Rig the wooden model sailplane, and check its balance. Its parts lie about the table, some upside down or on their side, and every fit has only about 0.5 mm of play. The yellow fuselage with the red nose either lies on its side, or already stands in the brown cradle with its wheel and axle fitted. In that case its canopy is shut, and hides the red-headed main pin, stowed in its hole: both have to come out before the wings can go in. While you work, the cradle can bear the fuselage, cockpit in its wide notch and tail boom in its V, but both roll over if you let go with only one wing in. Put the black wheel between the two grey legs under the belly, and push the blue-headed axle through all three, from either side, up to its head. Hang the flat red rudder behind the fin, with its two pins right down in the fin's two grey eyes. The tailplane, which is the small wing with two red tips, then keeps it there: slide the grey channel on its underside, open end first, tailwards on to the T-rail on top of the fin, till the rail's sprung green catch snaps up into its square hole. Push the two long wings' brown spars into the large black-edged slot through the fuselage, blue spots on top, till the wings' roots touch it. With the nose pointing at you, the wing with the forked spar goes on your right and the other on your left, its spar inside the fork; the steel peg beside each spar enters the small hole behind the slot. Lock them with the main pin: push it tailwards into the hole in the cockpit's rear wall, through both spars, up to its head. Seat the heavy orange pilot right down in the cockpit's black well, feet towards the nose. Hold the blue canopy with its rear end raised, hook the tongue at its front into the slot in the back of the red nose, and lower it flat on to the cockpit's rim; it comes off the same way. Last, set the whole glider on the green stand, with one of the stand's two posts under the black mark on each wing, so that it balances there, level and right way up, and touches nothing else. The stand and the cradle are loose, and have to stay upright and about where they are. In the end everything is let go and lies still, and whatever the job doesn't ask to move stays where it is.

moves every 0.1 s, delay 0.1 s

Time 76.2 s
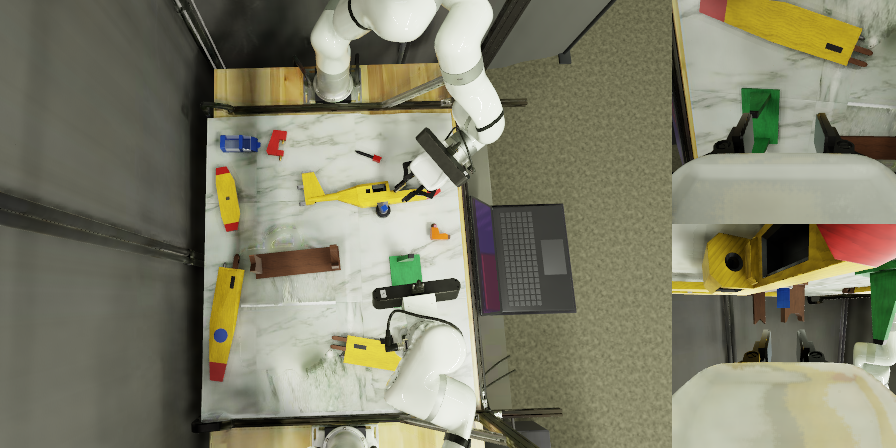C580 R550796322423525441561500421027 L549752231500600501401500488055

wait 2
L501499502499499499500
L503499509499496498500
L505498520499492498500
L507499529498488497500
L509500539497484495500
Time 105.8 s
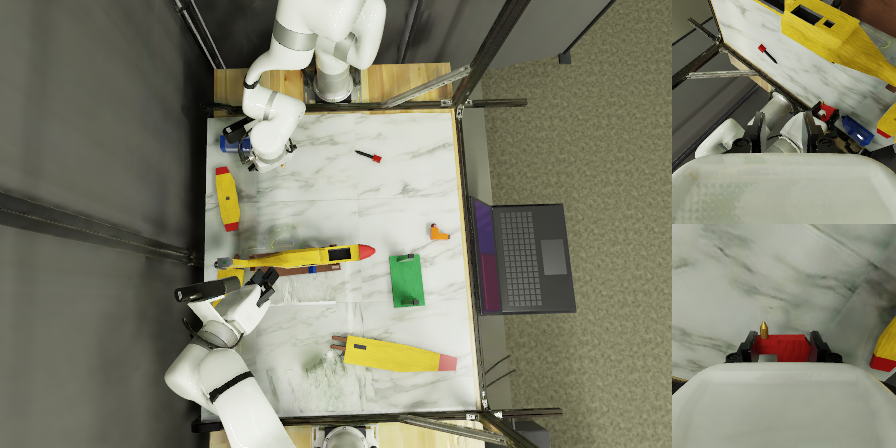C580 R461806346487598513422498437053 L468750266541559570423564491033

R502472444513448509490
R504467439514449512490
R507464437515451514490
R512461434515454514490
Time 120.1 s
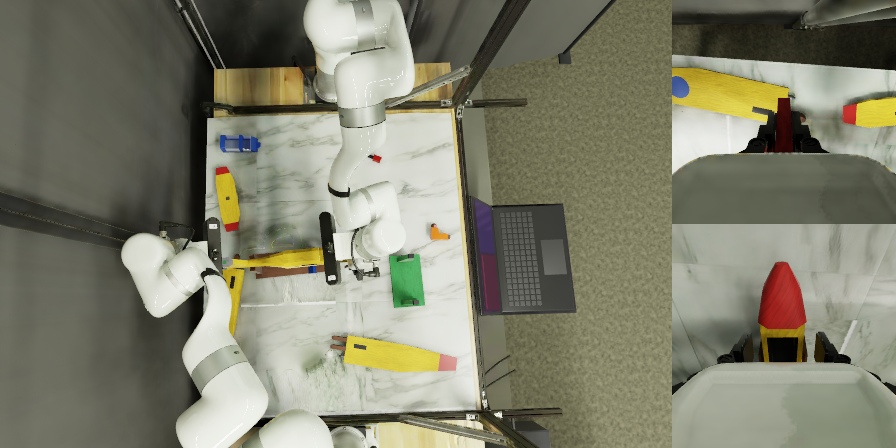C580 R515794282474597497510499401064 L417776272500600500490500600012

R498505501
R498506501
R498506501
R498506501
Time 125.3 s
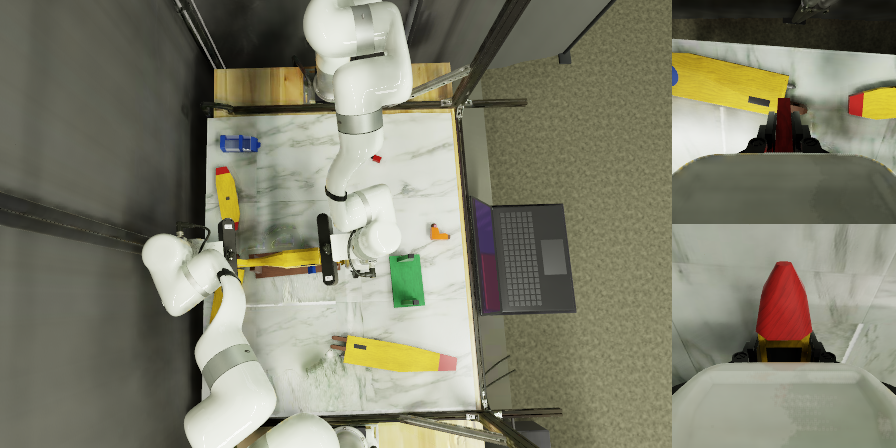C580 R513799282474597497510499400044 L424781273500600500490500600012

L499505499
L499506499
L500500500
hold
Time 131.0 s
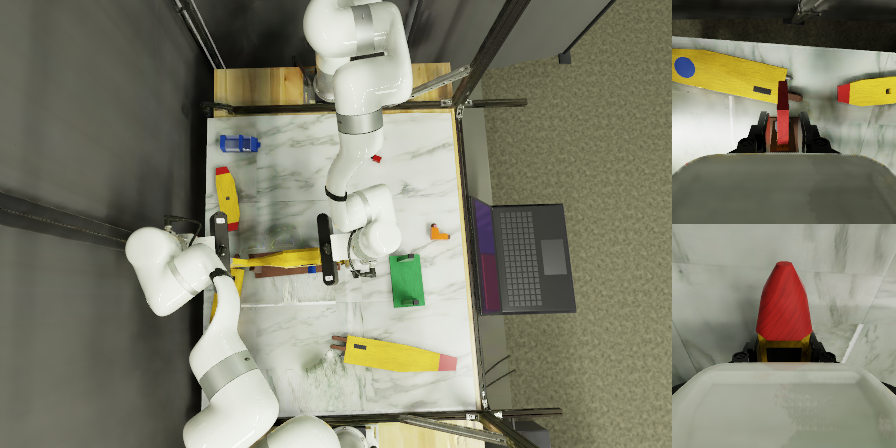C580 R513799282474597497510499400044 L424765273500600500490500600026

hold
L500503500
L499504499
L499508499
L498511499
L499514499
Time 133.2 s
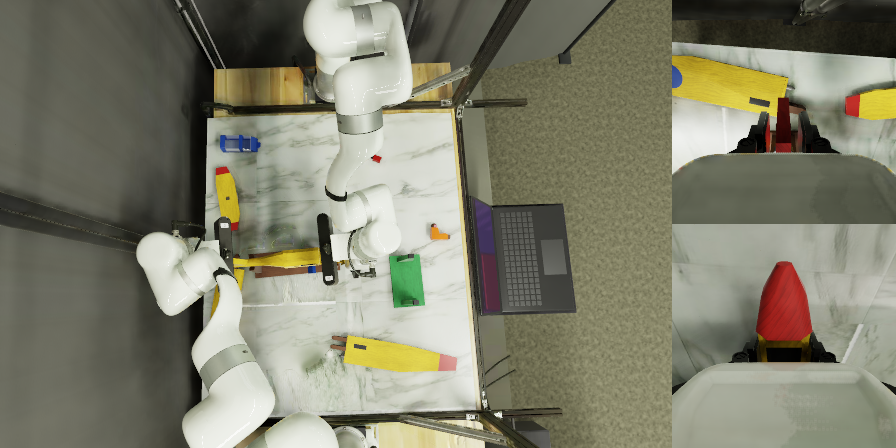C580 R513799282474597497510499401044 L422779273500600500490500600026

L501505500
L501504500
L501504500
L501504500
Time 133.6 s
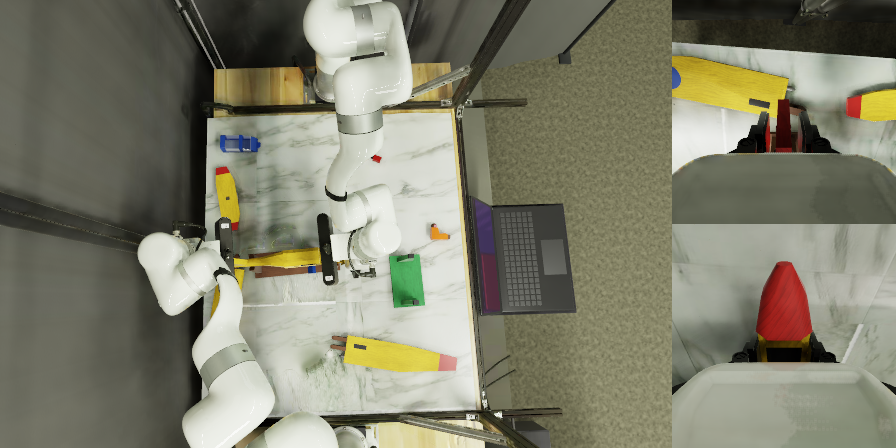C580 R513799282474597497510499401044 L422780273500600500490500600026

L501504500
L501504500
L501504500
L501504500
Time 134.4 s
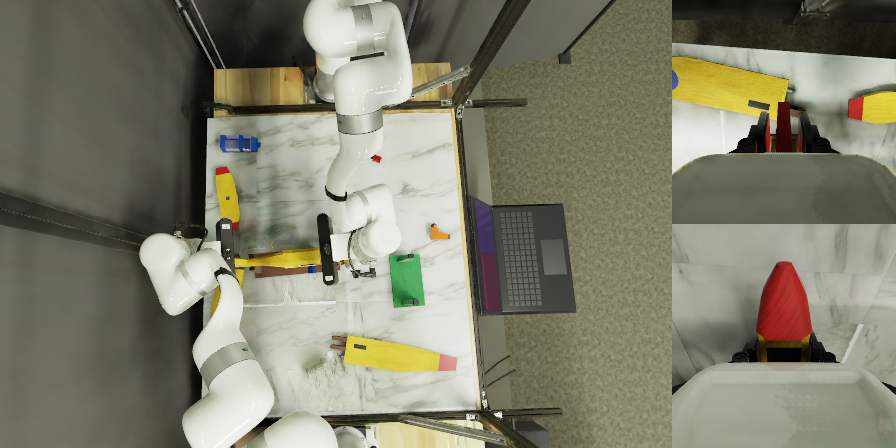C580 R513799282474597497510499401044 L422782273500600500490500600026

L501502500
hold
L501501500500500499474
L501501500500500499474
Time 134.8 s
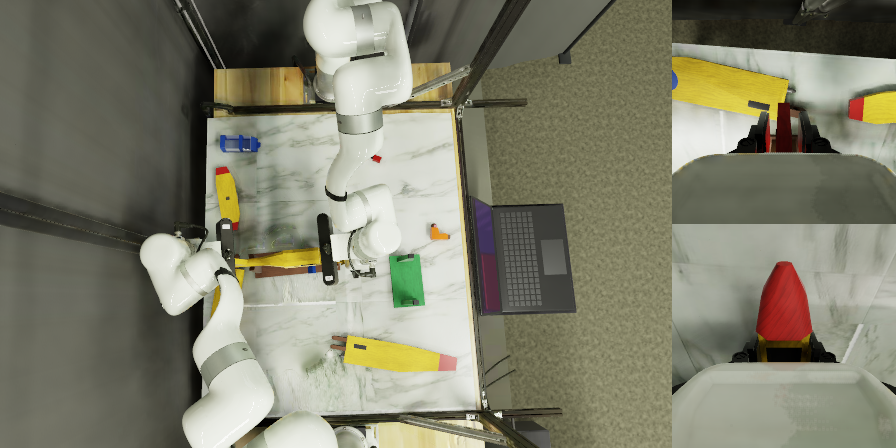C580 R513799282474597497510499401044 L423783273500600500490500600016

L499501500500500500484
L499500500500500500489
L500500500500500500489
L500500500500500500489
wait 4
L499501500
L499502500
L499503500
L500503500
L500504500
L500505499
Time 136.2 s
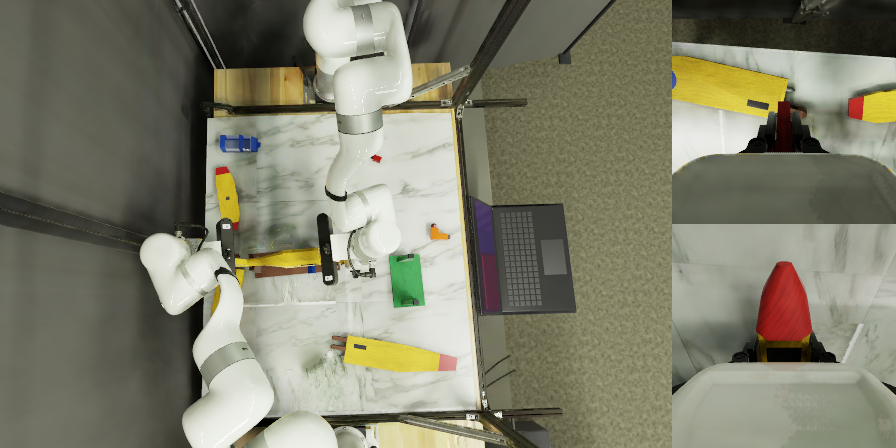C580 R513799282474597497510499400044 L423783273500600500490500600012

L500500500
hold
hold
hold
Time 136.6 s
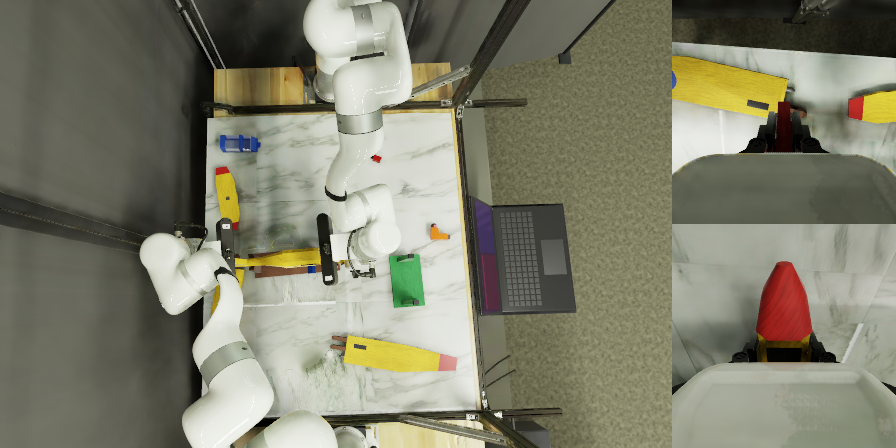C580 R513799282474597497510499400044 L423783273500600500490500600012

hold
L500502500
L500503500
L500504500
L500505500
L500500500
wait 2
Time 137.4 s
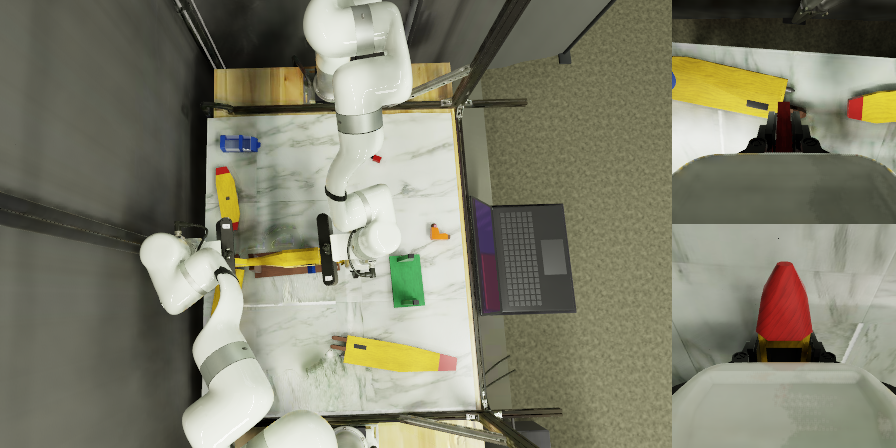C580 R513799282474597497510499400044 L423783273500600500490500600012

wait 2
L500499500
L500497500
L500497500
L500497500500501500490
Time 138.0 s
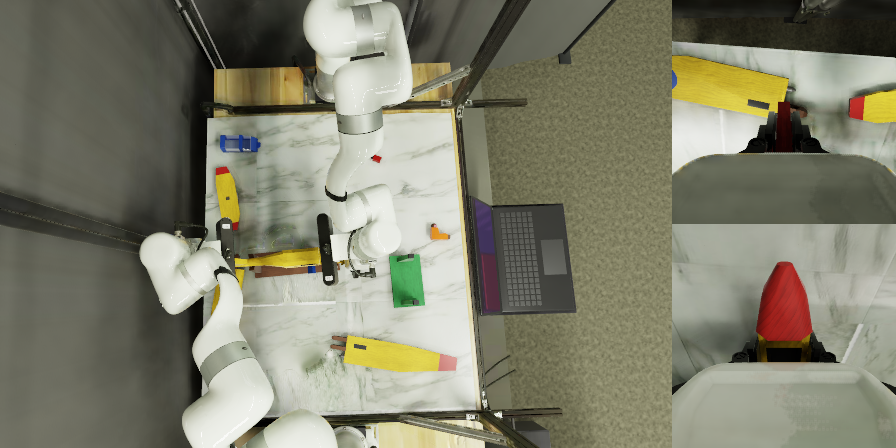C580 R513799282474597497510499401044 L423783273501600499490501600012

L500499500
L500500501
L500501501
hold
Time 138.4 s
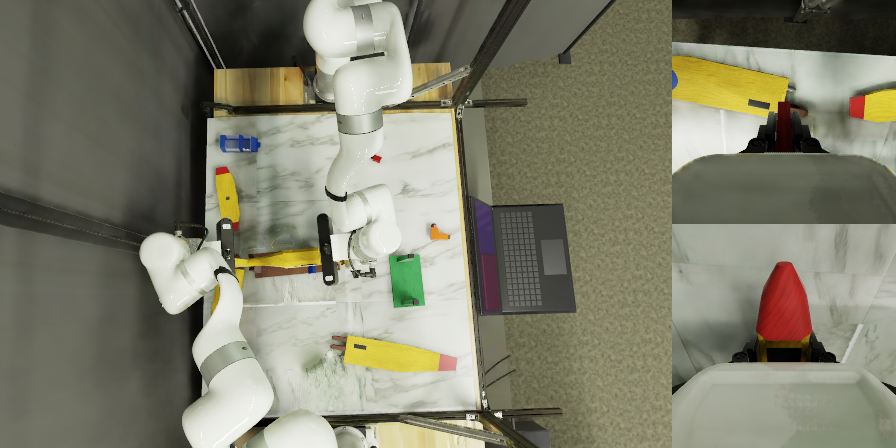C580 R513799282474597497510499400044 L423783273501600499491501600012

L500501500
L500502500
L500503500
L500503500
L500504500
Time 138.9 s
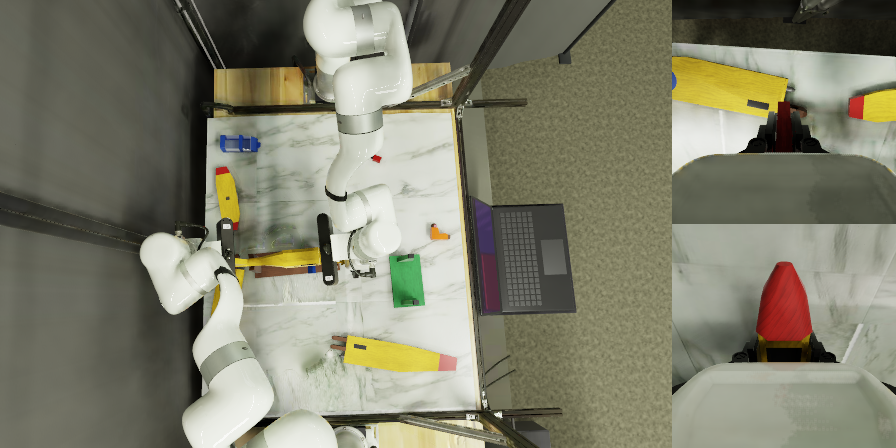C580 R513799282474597497510499400044 L423783273500600500491500600012

L500505500
L500506499
L500500500
hold
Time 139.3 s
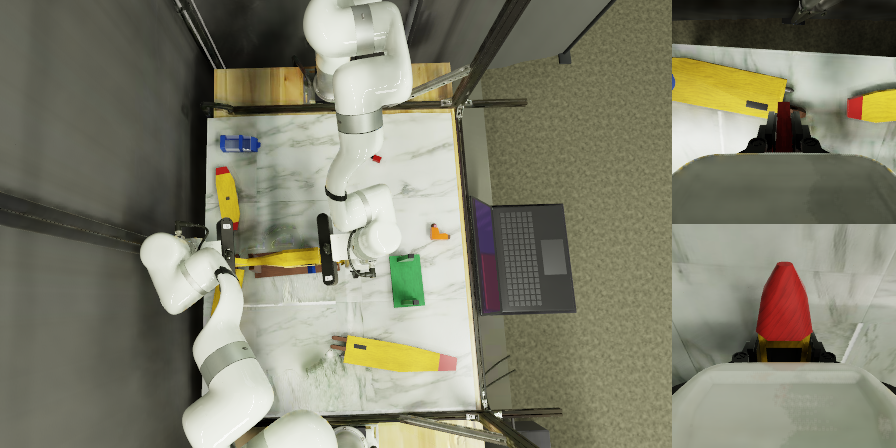C580 R513799282474597497510499400044 L423783273500600500491500600012

hold
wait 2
L500499500
L500497500
L500498500
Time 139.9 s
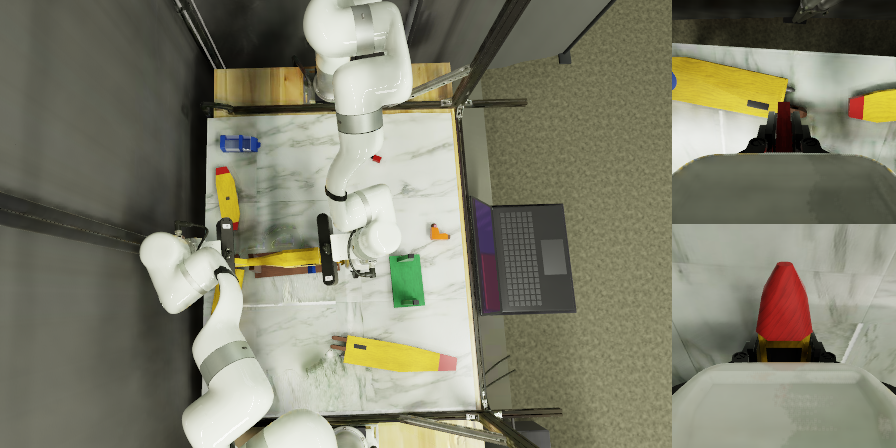C580 R513799282474597497510499400044 L423783273501600499491501600012

L499498501
L499498501
L500498501
hold
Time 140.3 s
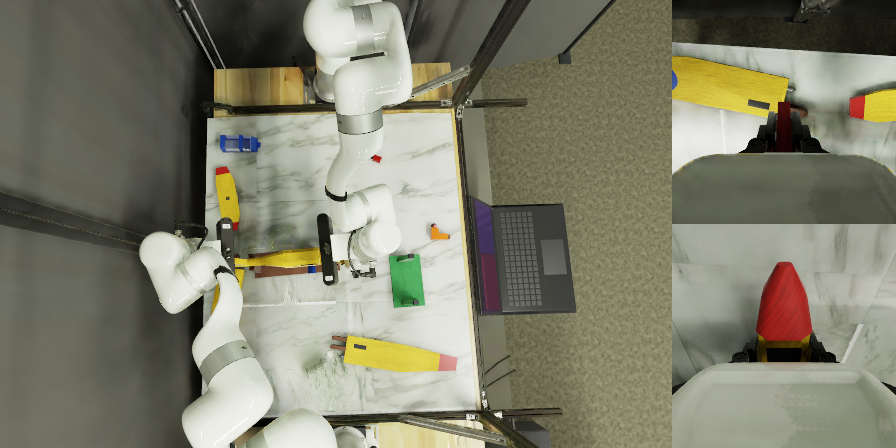C580 R513799282474597497510499400044 L423783273501600499491501600012

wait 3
R500500500500500500517
R500500500500500500517
R500500500500500500515
R499500500500500500505
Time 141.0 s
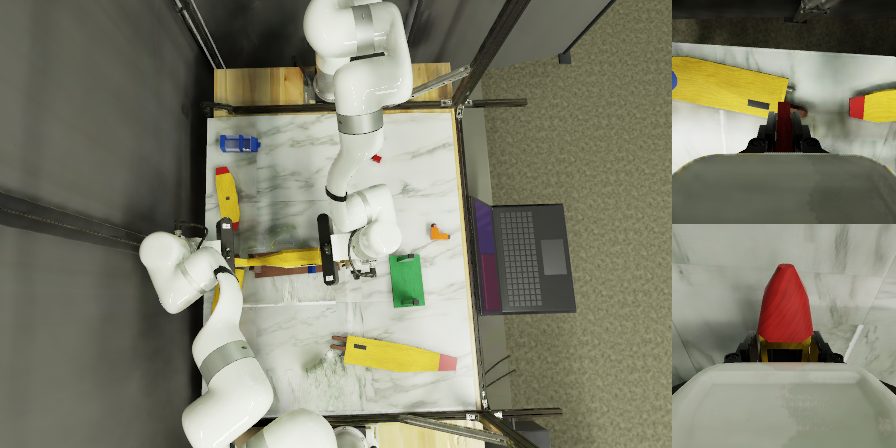C580 R514799282474597497510500401059 L423783273501600499491501600012

hold
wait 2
L500500500501500500515
L500500500501500500515
L500501499500500500513
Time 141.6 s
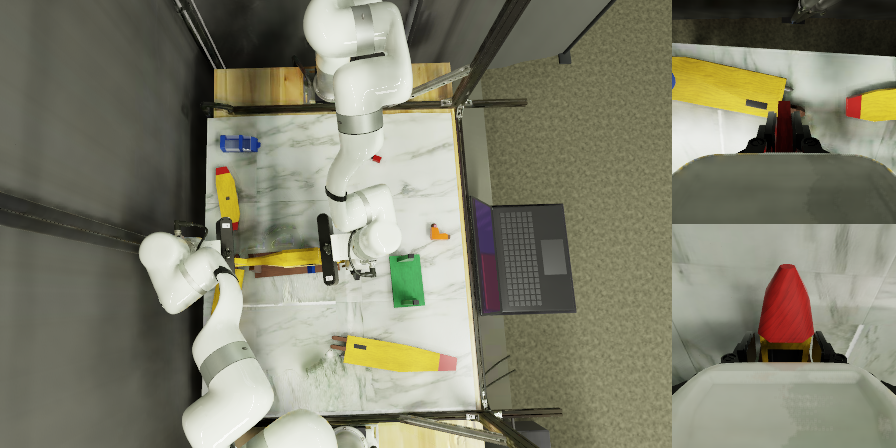C580 R513799282474597497510500401059 L423781274500600501491499600022

L500502499
L500502499
hold
hold
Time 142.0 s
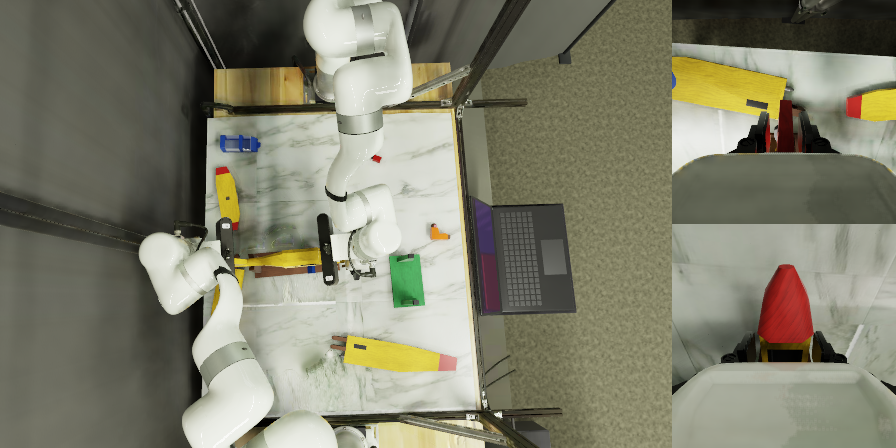C580 R513799282474597497510500401059 L423782273500600500491500600026

R501497500
R501495500
R503490500 L500498500
R504487500 L500497500
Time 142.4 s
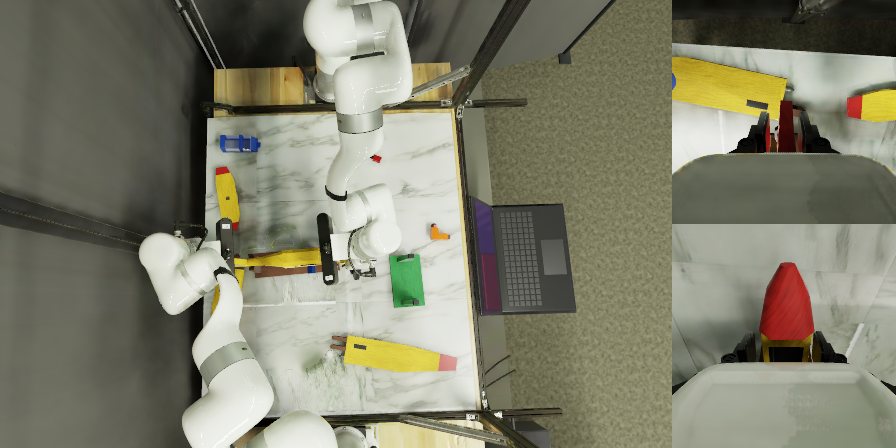C580 R514797282474597498510500401059 L423782273500600500491500600026

R504486500 L500496500
R505480507500497499500 L500489501
R507473513500495498500 L499483501
R506469524500493497500 L499474501
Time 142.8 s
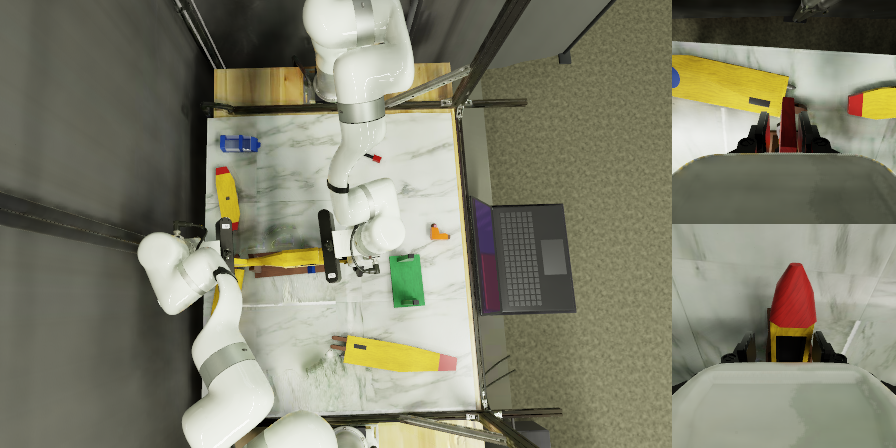C580 R516789285476597497514500401059 L423779273501600500491500600026

R505471534502491496500 L501469500
R504471541502489495500 L507466497
R504472543502488495500 L512466494501501500500
R503472545502488495500 L522467488501502499540
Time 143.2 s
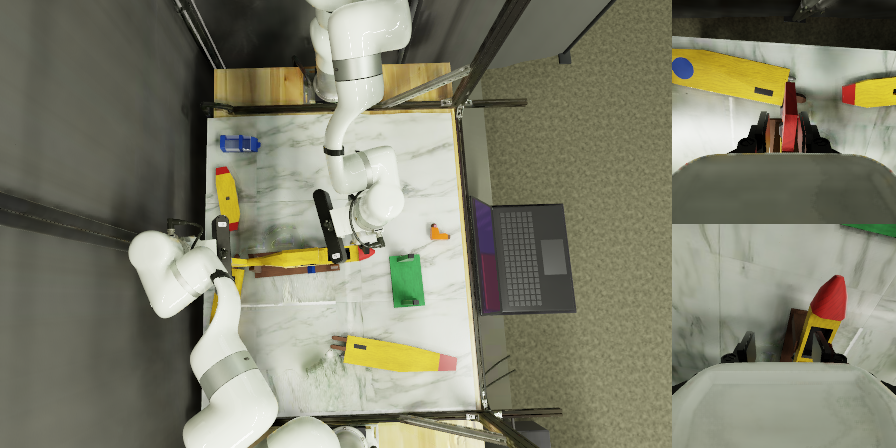C580 R517777301483598496530501405059 L426766271501600500492500600026

R503473544502487495500 L528468483501502499540
R503472544502488495500 L532468480501502499540
R503472544502488495500 L534470479501503499533
R504472543502488495500 L535470479501503498522
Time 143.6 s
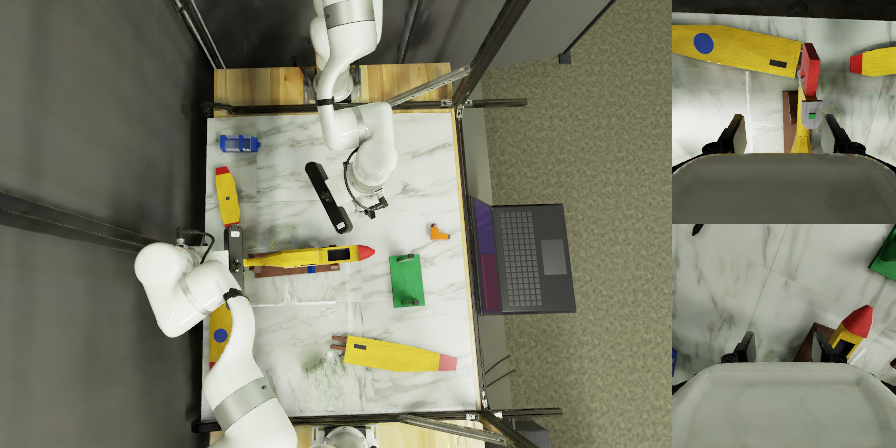C580 R519765319491600498549502413059 L438753263503600501495499600078

R504472543502488495500 L535470479501502498511
R503474538501489495500 L529473481
R502477532501491496500 L526476483501502499500
R501485522501494497500 L519484489
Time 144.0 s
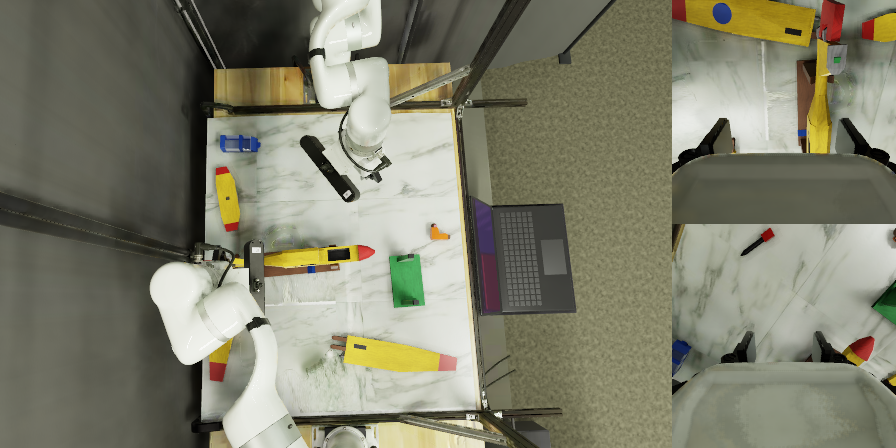C580 R520755336498600500563501422059 L451742255506600502498498600089

R502490514500496498500 L512489493
R501496507 L507496496
R501498502 L502498499
hold
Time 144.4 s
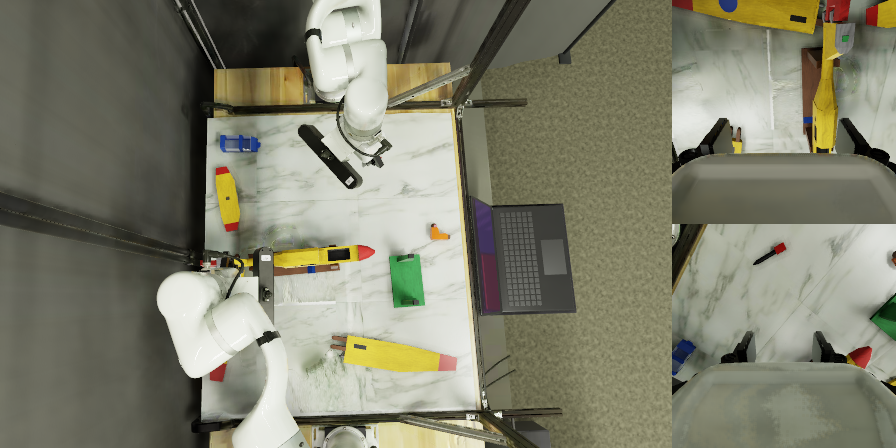C580 R520753339500600500565500424059 L454739253506600503498497600089

hold
L517499501500502499500
L558498500500505496500
L603498492500508493500
L627501476499511491500
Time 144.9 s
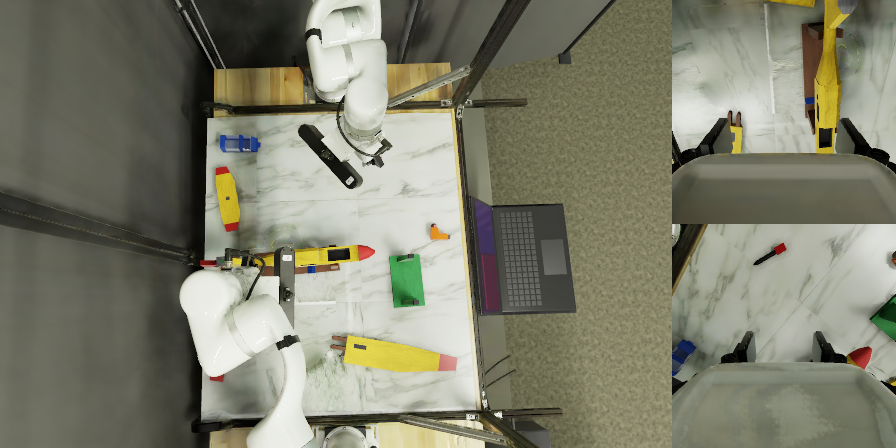C580 R520752339500600500565500424059 L477739253512599502503497600089

L625505459497512491500
L600509453497511493500
L561508465498507496500
L523504484499503498500
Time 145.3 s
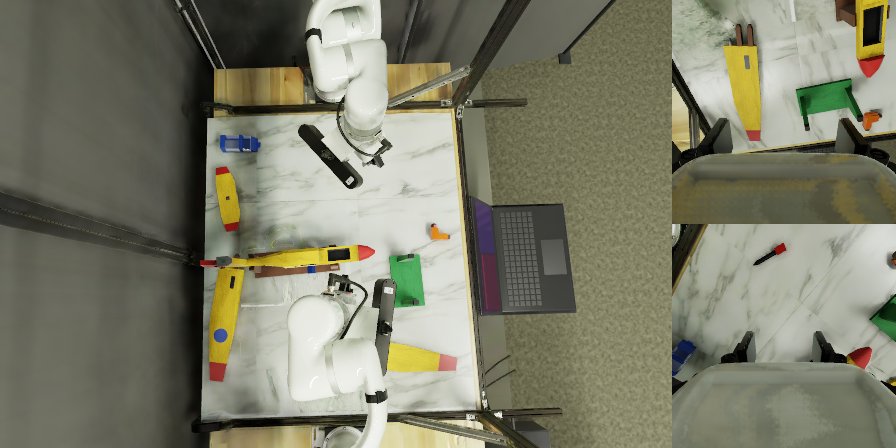C580 R520752339500600500565500424059 L518741238522598497517500599089

L505501496
hold
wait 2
L501504500
L505515502500501499500
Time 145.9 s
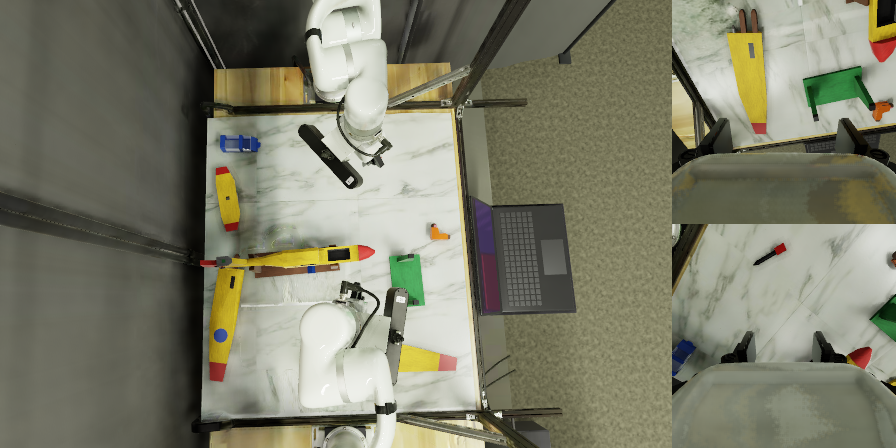C580 R520752339500600500565500424059 L519742237523597497518499598089

L510530504500501498500
L514546503499501497500
L517559498499502497500
L518568491498502497500
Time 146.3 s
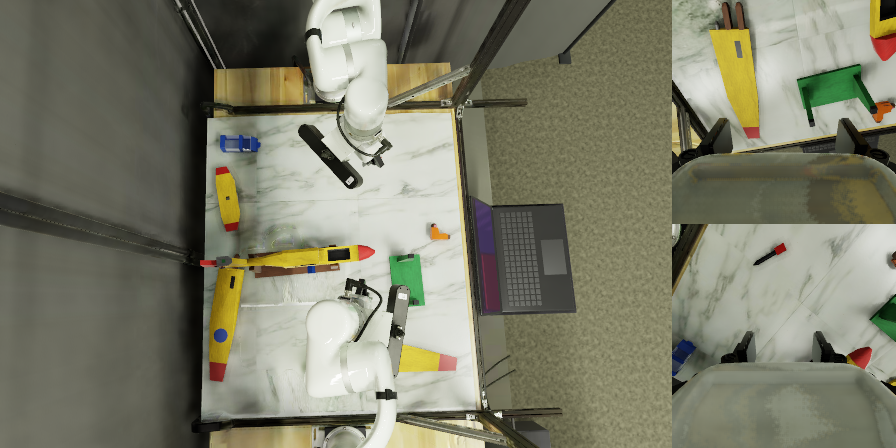C580 R520752339500600500565500424059 L525758240526596499519496598089

L517573484498501498500
L514575477
L511574468497499500500
L506571462497499501500
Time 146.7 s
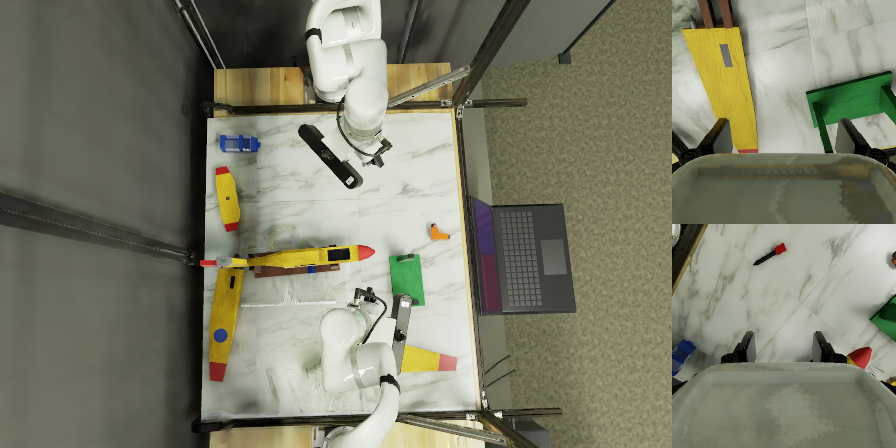C580 R520752339500600500565500424059 L530787233528596499519496598089

L501564458497500502500
L498555458497499503500
L495544462497499504500
L495532468497500503500
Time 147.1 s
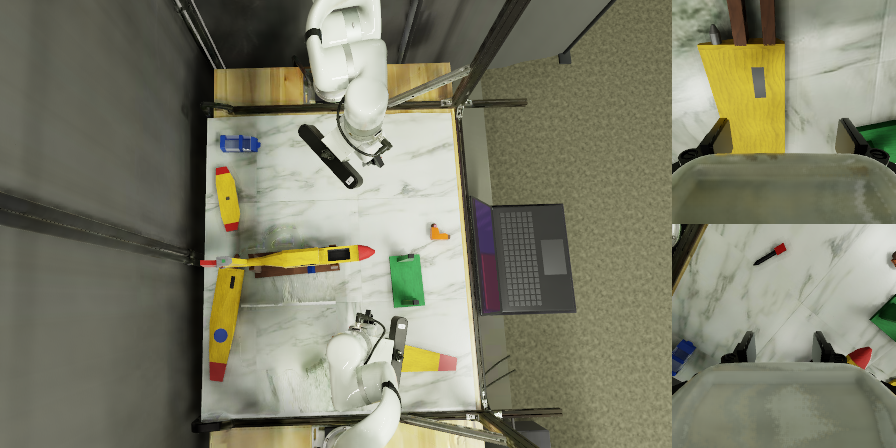C580 R520752339500600500565500424059 L530809219524597498517498598089

L497518480
L498507491
L499502498
hold
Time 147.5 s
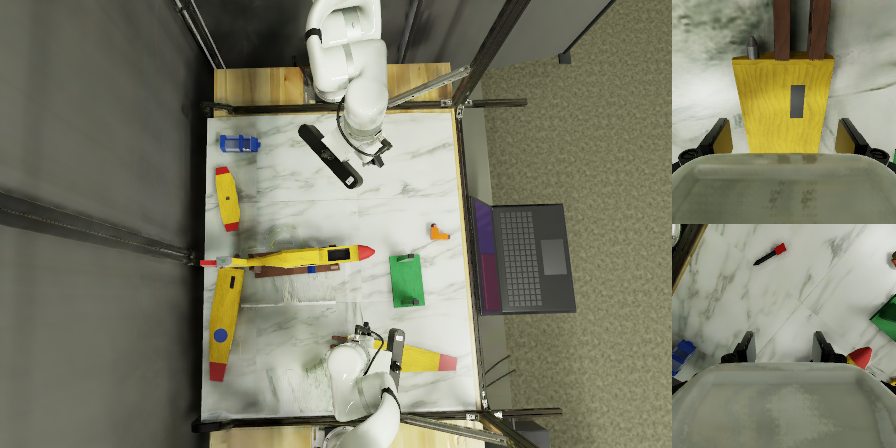C580 R520752339500600500565500424059 L529814214523597496517500598089

hold
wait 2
R497496501499501502529
R495492501499502504529
R492482502498504507520
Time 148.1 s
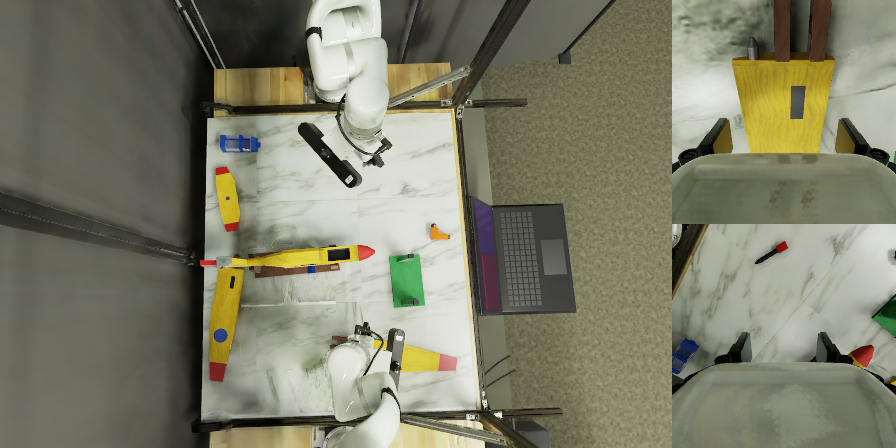C580 R519751340497600500564502423083 L529814214523597496517500598089

R489474504497506510506
R487466504496508512500
R485462505496509513500
R485460505495508514500
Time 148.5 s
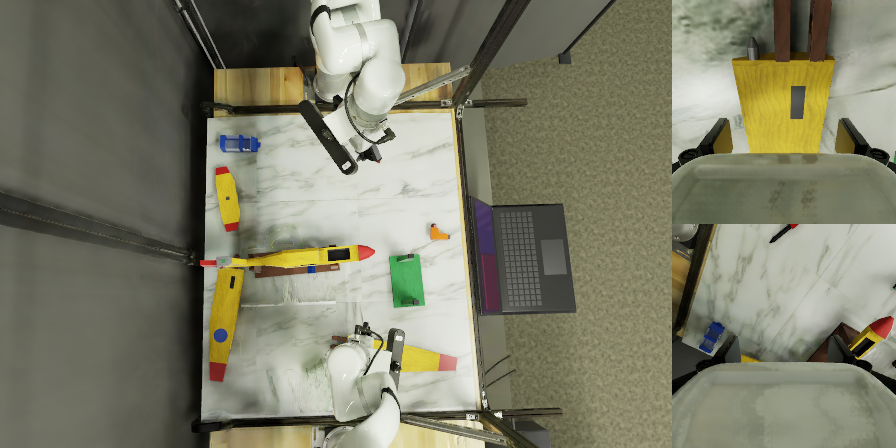C580 R513739343478598498553510416088 L529814214523597496517500598089

R485460505495508514500
R485461505496509514500
R485462505496509514500
R485462505496509514500
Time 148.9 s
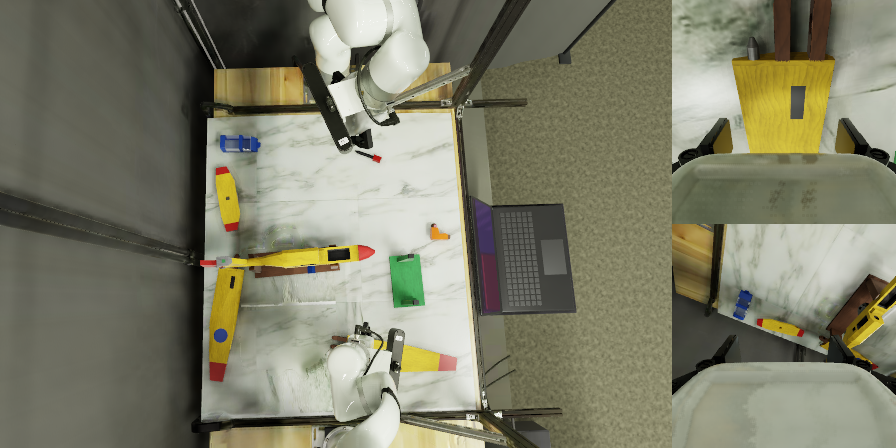C580 R505723346456590497537515408088 L529814214523597496517500598089

R485461505496509514500
R485462504496508514500
R485462505496508515500
R486462506496509515500
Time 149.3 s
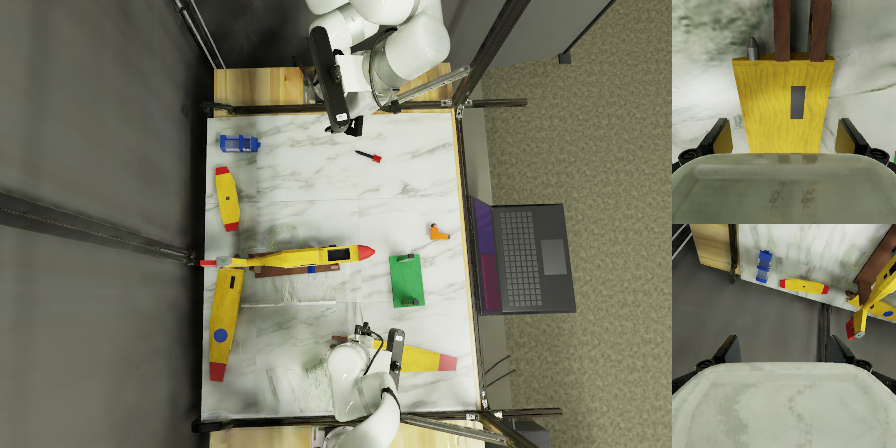C580 R497706349437577500520516403088 L529814214523597496517500598089

R486463505496509514500
R487467504496508512500
R489472504497507510500
R493481503498505507500
